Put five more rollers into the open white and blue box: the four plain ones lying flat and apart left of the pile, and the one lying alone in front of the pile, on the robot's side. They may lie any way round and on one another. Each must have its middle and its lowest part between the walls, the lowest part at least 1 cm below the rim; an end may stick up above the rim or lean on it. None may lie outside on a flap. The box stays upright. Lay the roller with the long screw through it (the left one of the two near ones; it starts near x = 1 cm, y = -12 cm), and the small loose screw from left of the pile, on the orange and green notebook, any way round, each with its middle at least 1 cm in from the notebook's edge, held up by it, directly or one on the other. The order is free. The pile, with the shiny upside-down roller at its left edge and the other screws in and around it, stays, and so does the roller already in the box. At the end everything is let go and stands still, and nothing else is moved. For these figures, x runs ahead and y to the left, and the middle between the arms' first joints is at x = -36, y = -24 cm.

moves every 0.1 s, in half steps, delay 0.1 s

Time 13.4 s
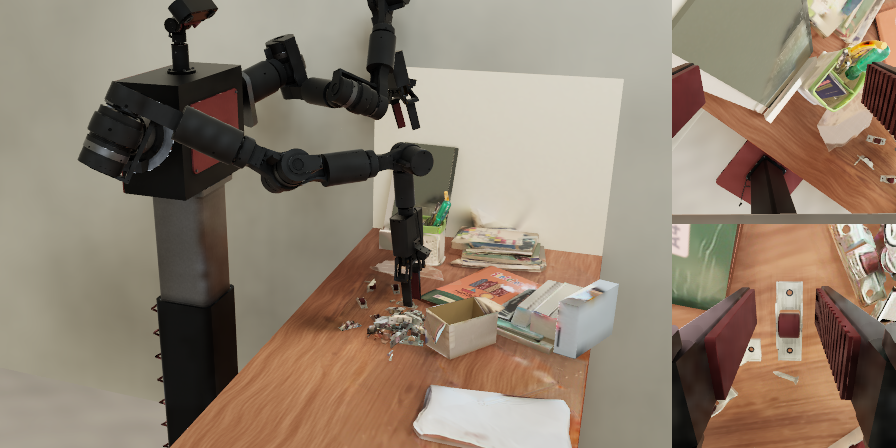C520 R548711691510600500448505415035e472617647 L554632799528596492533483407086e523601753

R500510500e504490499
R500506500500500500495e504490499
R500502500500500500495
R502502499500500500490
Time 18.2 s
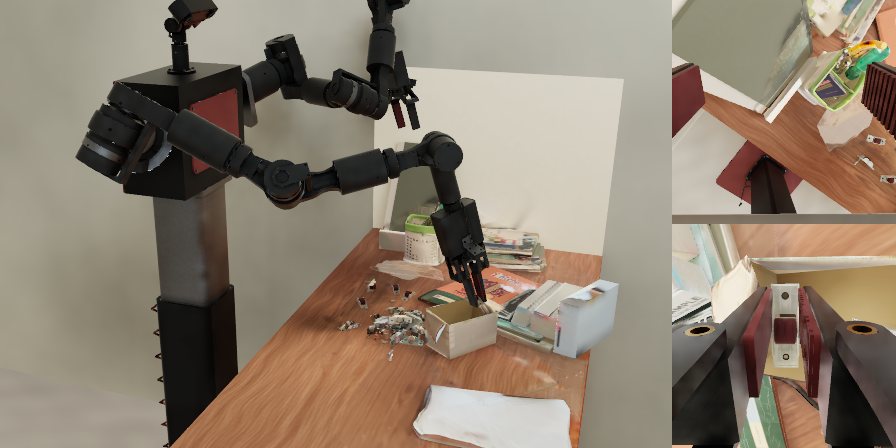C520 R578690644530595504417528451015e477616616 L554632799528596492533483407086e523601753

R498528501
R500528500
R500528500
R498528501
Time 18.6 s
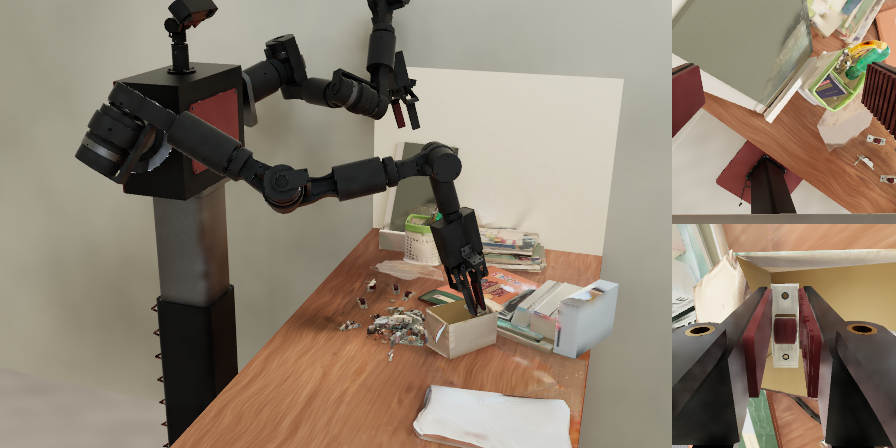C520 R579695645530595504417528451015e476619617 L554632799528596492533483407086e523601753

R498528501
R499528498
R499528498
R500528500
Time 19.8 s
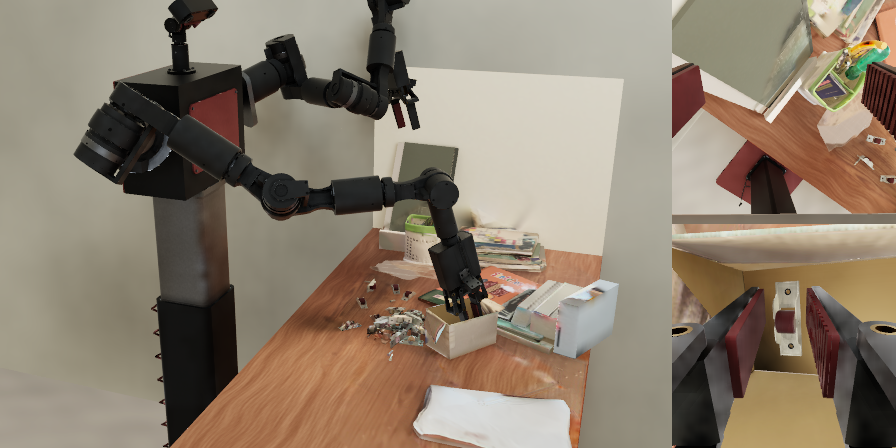C520 R578707645530595504417528451026e474622618 L554632799528596492533483407086e523601753

R499472503
R499472503
R499472503500504500500
R499472503501506502500
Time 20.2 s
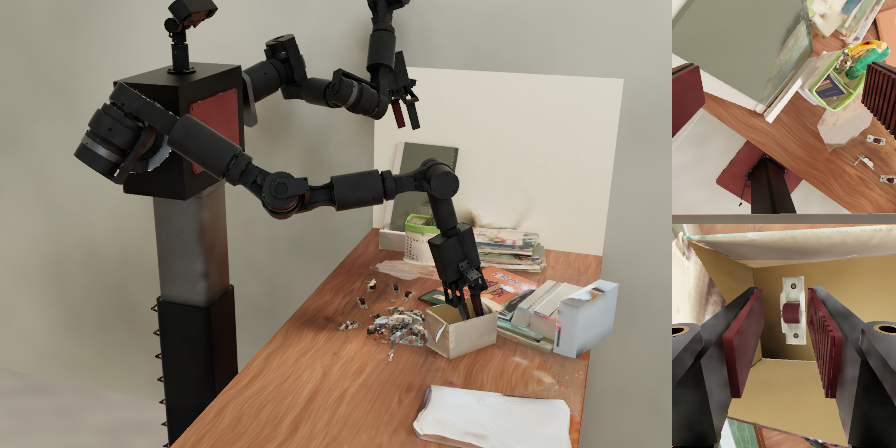C520 R578701646530595504417528452026e475621618 L554632799528596492533483407086e523601753

R499470504503506501500
R499470504502508499500
R501472502502508499500
R499472503502506499500
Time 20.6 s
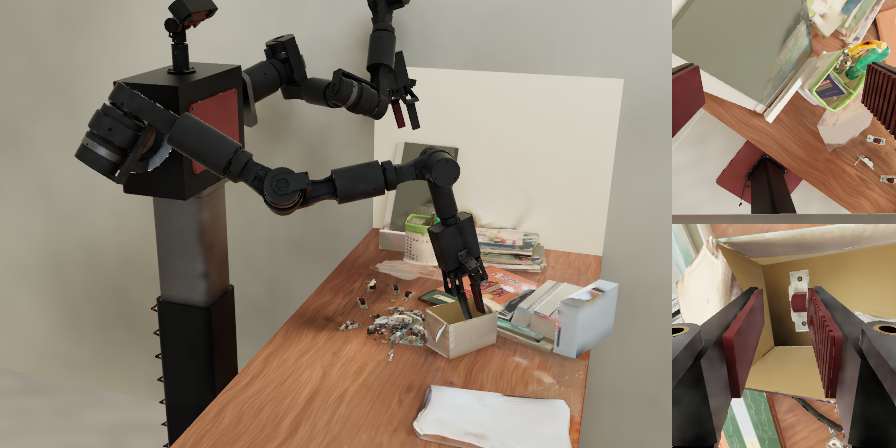C520 R578696646530595503414528457026e476619618 L554632799528596492533483407086e523601753

R501470502502508499500
R501472502503508501500
R499472503503506501500
R499470503502506499500
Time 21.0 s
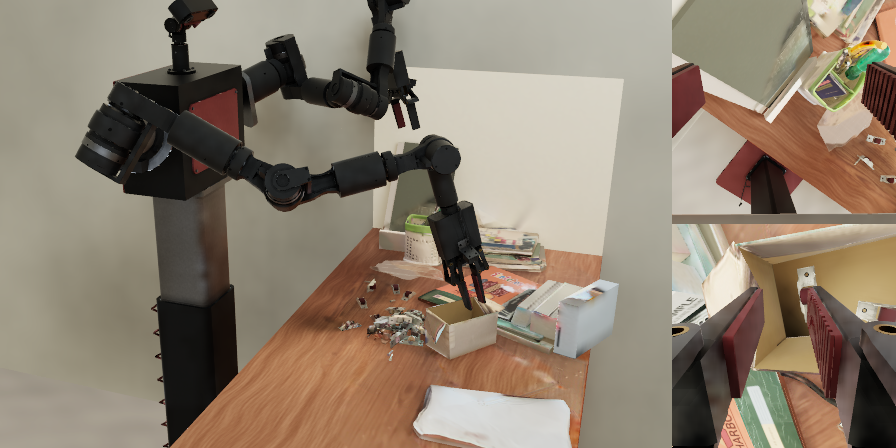C520 R577690647529596503412528463026e476617618 L554632799528596492533483407086e523601753

R499470503502508499520
R499472503502508499520
R499472503502506499514
R501470502503506501500
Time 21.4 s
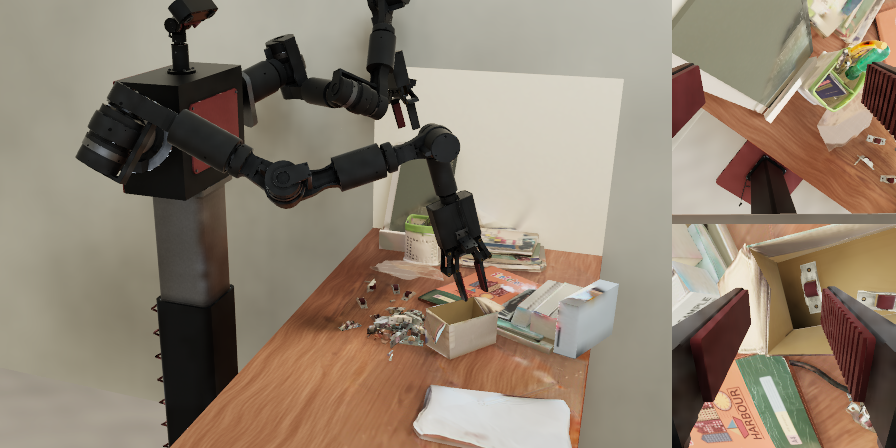C520 R577685647530595503410529468043e477616618 L554632799528596492533483407086e523601753

R501482502
R501494502
hold
hold
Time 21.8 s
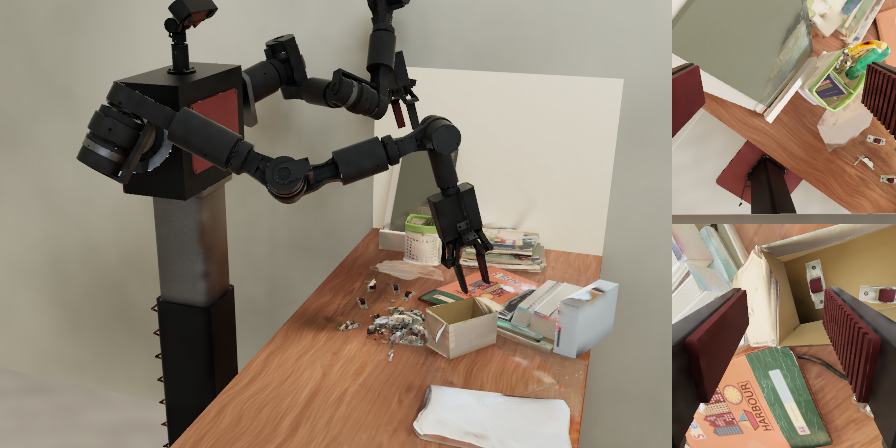C520 R577681648530595503409529470044e477616620 L554632799528596492533483407086e523601753

R477518523499500504500e495518508
R410560580499500515500e483552536
R333596642498500529500e463586569
R278602673496500536500e447600594
R266576669497502533500e434596599
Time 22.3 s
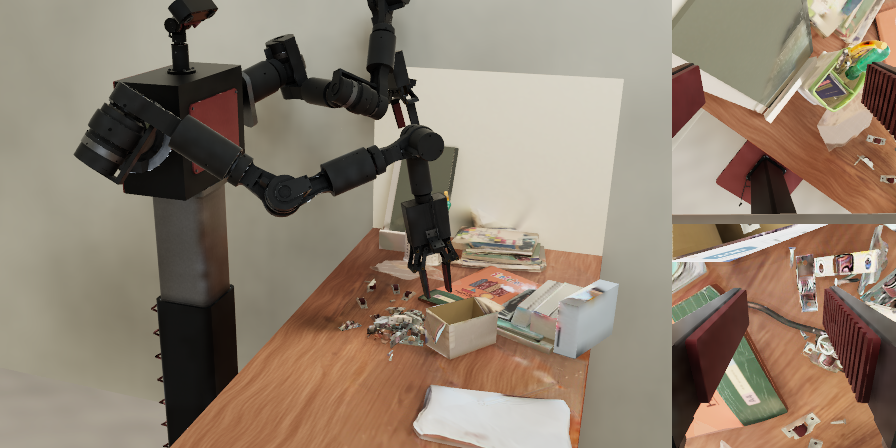C520 R547697672512599501404512473044e471627630 L554632799528596492533483407086e523601753

R294544635498504524500e435576584
R367518585499502515500e454546555
R447506534500498506500e481518524
R488500509
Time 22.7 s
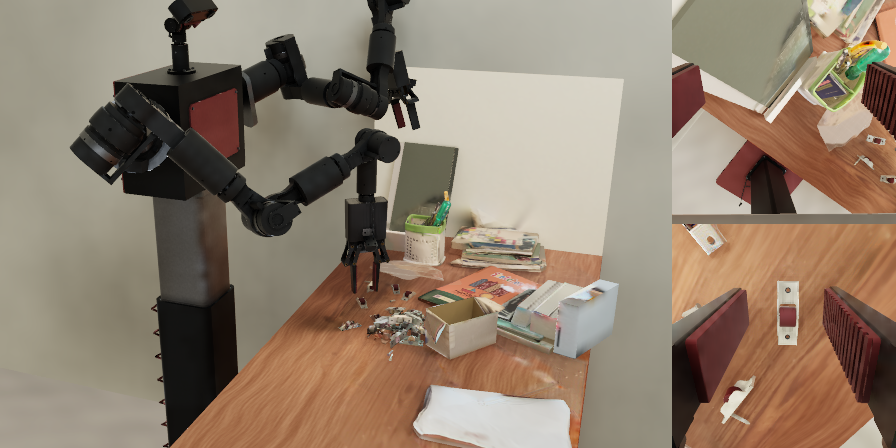C520 R518703691500600500403500475044e462639642 L554632799528596492533483407086e523601753

hold
hold
hold
R502512499500502500495
R502522499500502500495
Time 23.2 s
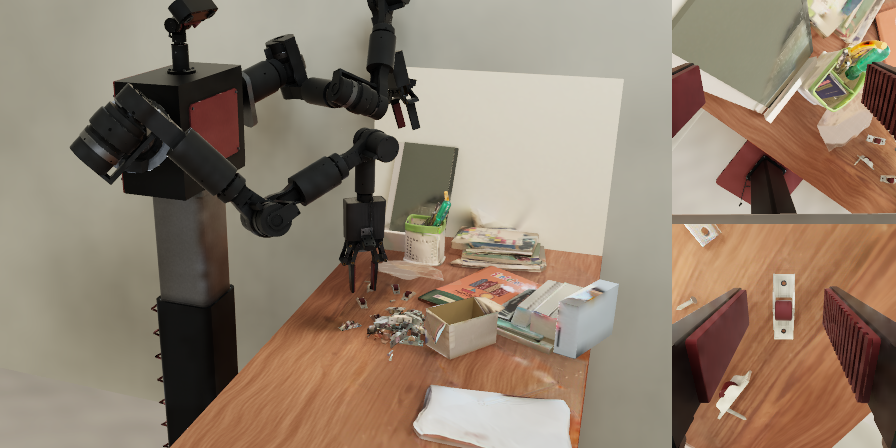C520 R518703691500600499403500475044e461640642 L554632799528596492533483407086e523601753

R502528499500502500495
R502528499500502500494e504500482
R500528500500502500495e505498479
R501526497
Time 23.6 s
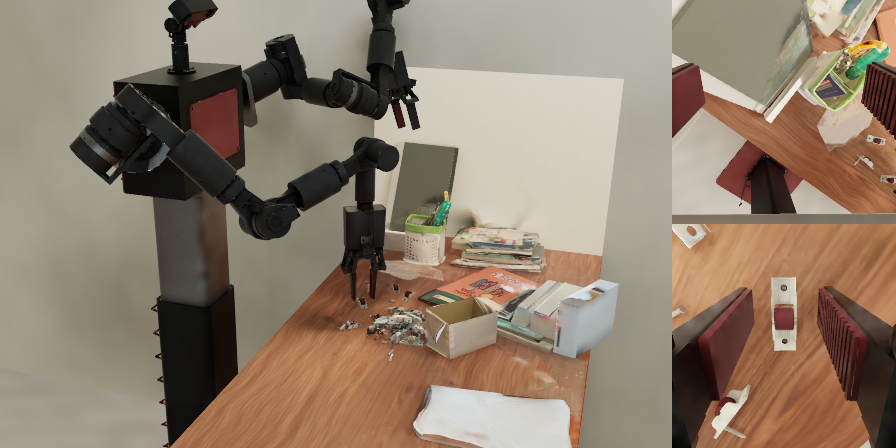C520 R518709691500600499403500477034e461641641 L554632799528596492533483407086e523601753

R500520500
R498516501
R498512501500500500495
R500508500500500500495e509492484
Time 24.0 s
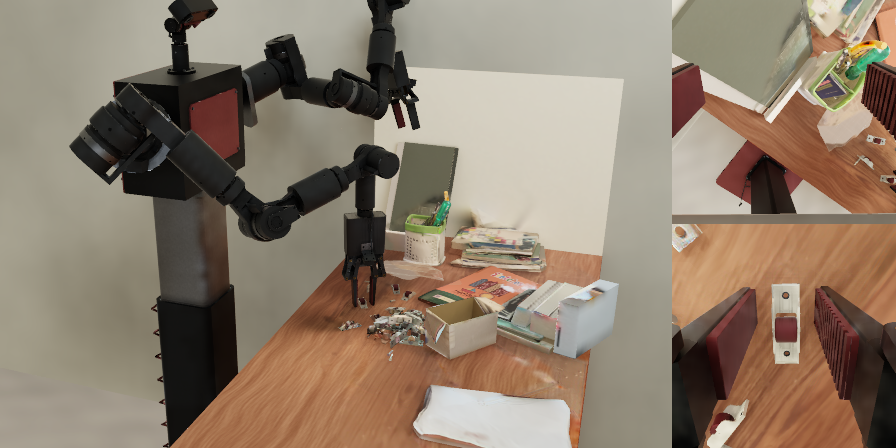C520 R518713691500600499403500477033e461641639 L554632799528596492533483407086e523601753

R500504500500500500490e510492486
R501500497500498500490
R500500500500500500490
R500500500500500500490
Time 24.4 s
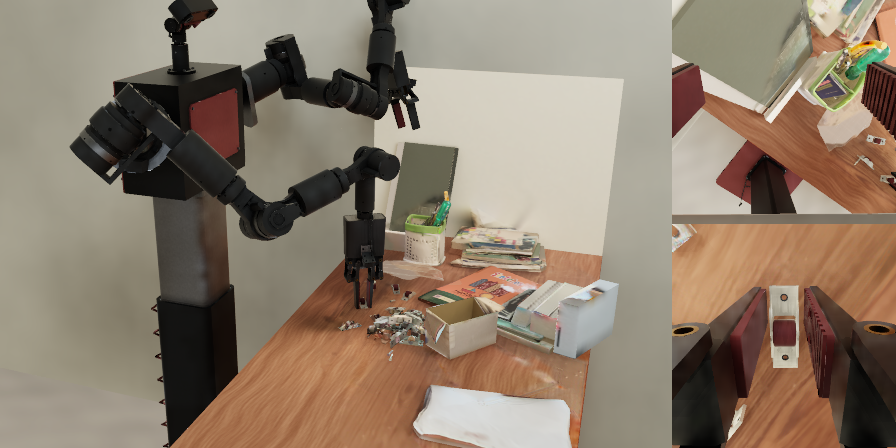C520 R518713691500600499403500477020e462641638 L554632799528596492533483407086e523601753

R500500500500500500491
R500500500500500500492
R500500500500500500495
R500500500500500500495
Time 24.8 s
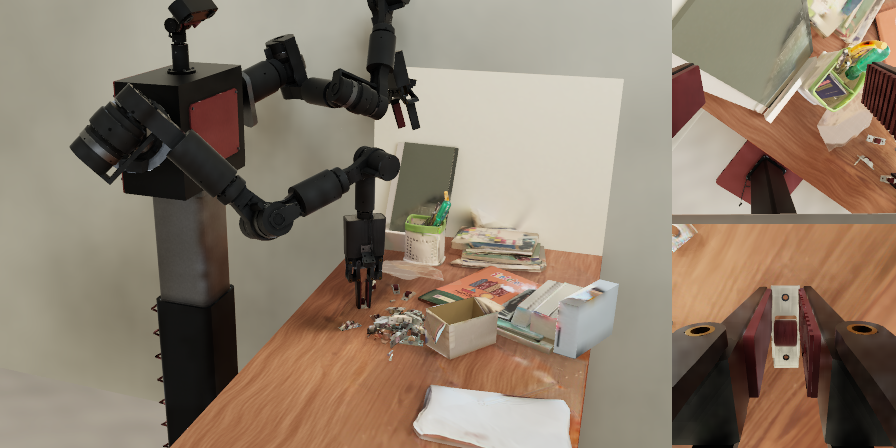C520 R518713691500600499403500477015e462640638 L554632799528596492533483407086e523601753

R500488500500500500505
R500476500
R501472502
R501472502
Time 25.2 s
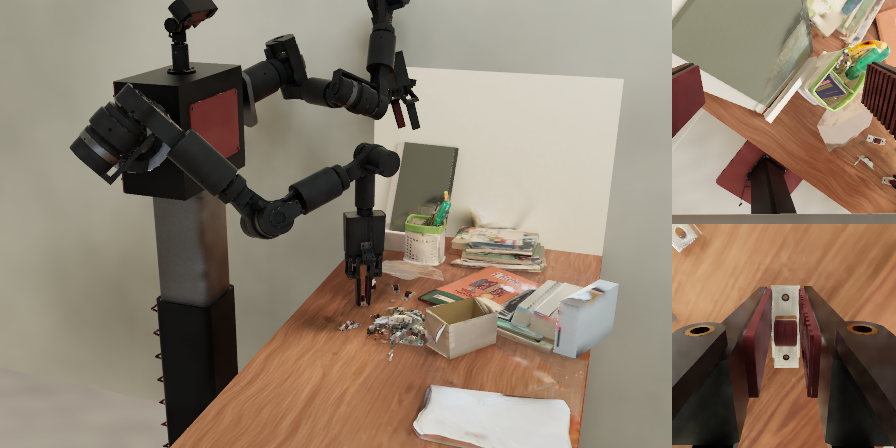C520 R518711691500600499403500477015e462639638 L554632799528596492533483407086e523601753

R502470499e515482488
R502470499e517480487
R502470499
R500472500
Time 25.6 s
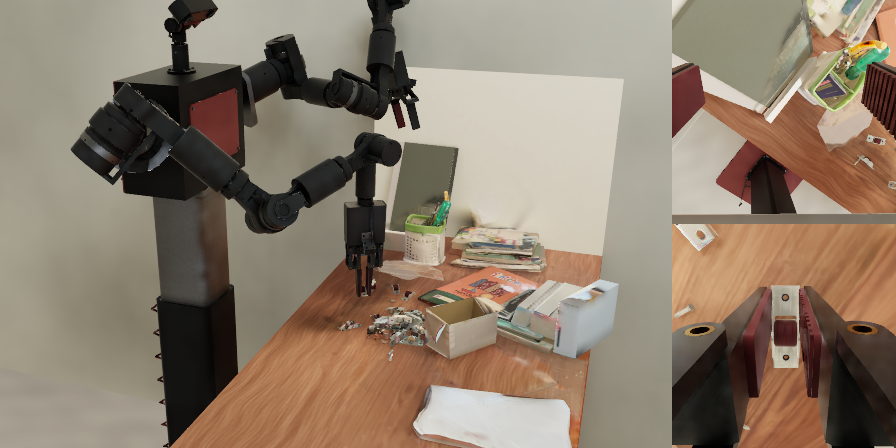C520 R518705691500600499403500477015e465637637 L554632799528596492533483407086e523601753

R500484500
R502496499
hold
hold
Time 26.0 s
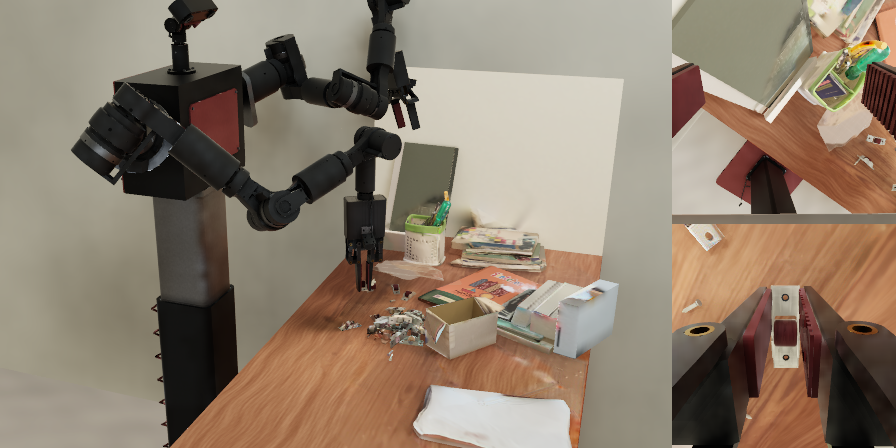C520 R518702691500600499403500477015e466635636 L554632799528596492533483407086e523601753

R517498489500498500500e506492493
R562492460501494496500e520476478
R620480422500494489500e535454457
R662462385500494483500e544432441
R682438357501494478500e545418432
